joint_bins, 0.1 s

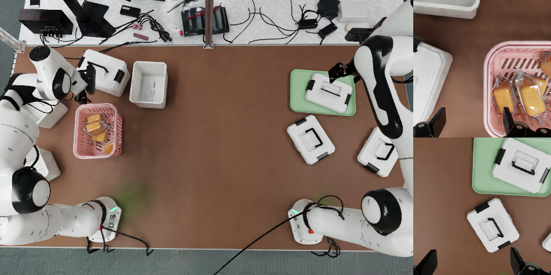R joints -6 0 7 -89 -1 85 2, 528 -516 477, -7 -1 -100, 0 -100 1, 89. L joints -6 5 8 -119 0 122 89, 557 559 246, -3 0 -100, -100 -6 3, 73. Camera 142 -3 1302, 19 0 -98, 1 -100 0

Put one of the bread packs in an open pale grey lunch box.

128 128 128 128 128 128 128 255 128 119 128 118 129 129 121 210
